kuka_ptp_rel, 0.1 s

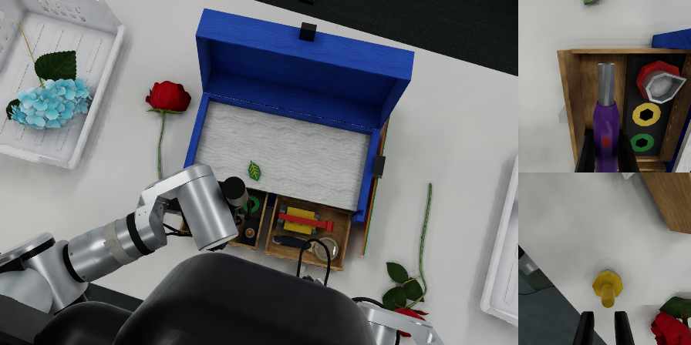R joints -42 -60 84 -128 -25 72 -58, 109 -196 80, 0 1 -100, 87 -50 -1, 21. L joints -27 21 -37 -106 19 96 -54, 236 94 89, 0 -2 -100, 100 9 0, 21. Camera 168 -9 1071, 19 6 -98, 30 -95 0

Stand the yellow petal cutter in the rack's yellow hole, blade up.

R: GRIP(20.4)
L: PTP_REL {A1 -0.06, A2 -0.23, A3 -0.18, A4 0.89, A5 -0.24, A6 -0.74, A7 0.08}
L: GRIP(0.0)
